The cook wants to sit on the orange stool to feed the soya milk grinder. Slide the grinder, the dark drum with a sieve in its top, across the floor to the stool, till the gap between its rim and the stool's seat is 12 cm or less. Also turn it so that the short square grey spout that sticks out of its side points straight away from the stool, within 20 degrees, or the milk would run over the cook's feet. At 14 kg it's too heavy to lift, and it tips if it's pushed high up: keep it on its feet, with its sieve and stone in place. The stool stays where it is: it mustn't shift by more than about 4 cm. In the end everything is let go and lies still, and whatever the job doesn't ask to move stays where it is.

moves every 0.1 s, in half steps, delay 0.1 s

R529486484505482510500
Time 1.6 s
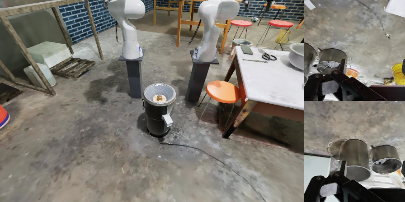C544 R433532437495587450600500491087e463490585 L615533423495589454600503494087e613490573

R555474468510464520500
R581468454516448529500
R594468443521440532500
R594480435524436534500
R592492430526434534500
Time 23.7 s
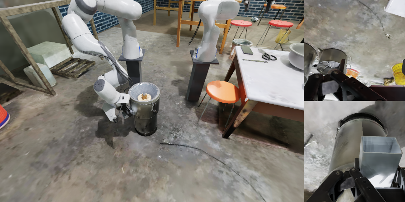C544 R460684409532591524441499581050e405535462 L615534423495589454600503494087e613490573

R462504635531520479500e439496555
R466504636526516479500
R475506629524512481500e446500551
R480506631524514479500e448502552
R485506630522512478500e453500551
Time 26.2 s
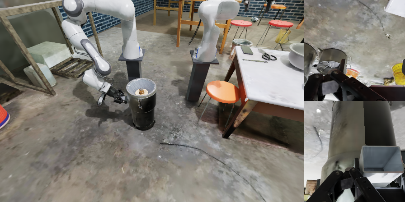C544 R450682443575567499502499600050e377544505 L615534423495589454600503494087e613490573

R559512630508516490500e489502549
R558514628508514490500e491502545
R558514632510512489500e493502544
R559516630510508489500
R561516635512510489500e495504539
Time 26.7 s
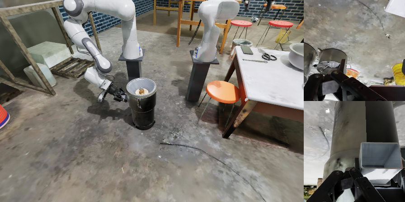C544 R451681445575566492510500599050e375545512 L615534423495589454600503494087e613490573

R560516633510508491500e495502534
R563510632510508489500
R563510625512504489500e497496520
R567510631511508491500e496498530
R569512632512508489500
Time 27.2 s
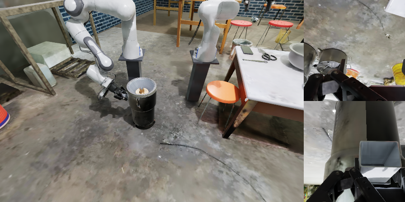C544 R452681450574566484521500598050e375545518 L615534423495589454600503494087e613490573

R570508623510508491500
R572504618508508490500
R561508599507506492500e500508525
R553510590504504493500e499506521
R545512577504500493500
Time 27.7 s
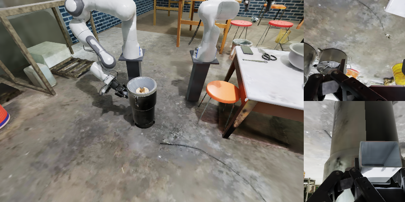C544 R453681456572565477531499595050e374545523 L615534423495589454600503494087e613490573

R540512562504496495500
R534514550503496497500
R531514546
R526516541501496498500
R523516538
R520516534500496500500
R522516535
R522516535
R521520537
R521522537
R500500500500500500500
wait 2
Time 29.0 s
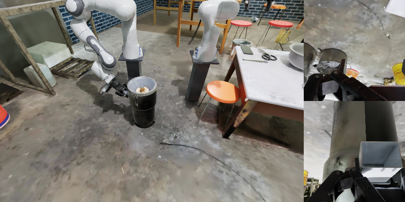C544 R453681456572565476532499595050e374545525 L615534423495589454600503494087e613490573

hold
hold
Re500500500
Re500502500
hold
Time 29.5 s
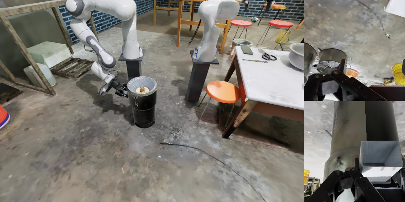C544 R453681456572565476532499595050e374545525 L615534423495589454600503494087e613490573

hold
hold
hold
R501502503
R501504503
R501504503
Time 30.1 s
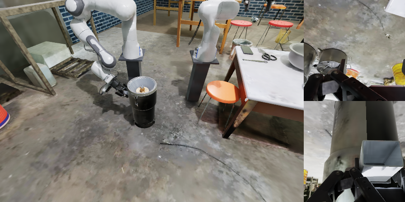C544 R453681456572565476531501595050e374545525 L615534423495589454600503494087e613490573

R501504503
hold
hold
hold
hold
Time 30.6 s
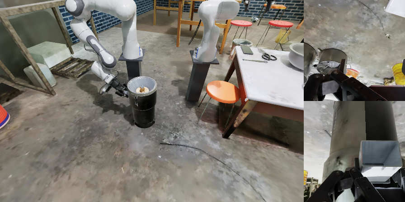C544 R453681456572565477531500595050e374545525 L615534423495589454600503494087e613488572

R488490504500500500538 L498486451509496492500
R476476509500500500538 L497472404520494486500
R462464512500500500534 L460502383528490480500
R449452514500500500525 L427542375536490474500
R440444513498502499515 L393588400541490472500
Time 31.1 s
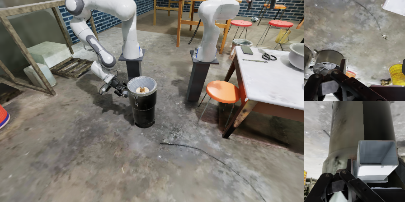C544 R451679458572565478530499595081e374542527 L611532414502592461600497497087e611479560

R439440513498502499506 L376610425541490472500
R439440511497496501500 L370614453538484475500
R442440508499490502500 L369610474533478478500
R444442504501484504500 L370604491528470480500
R442442501501480504500 L371602500523464483500
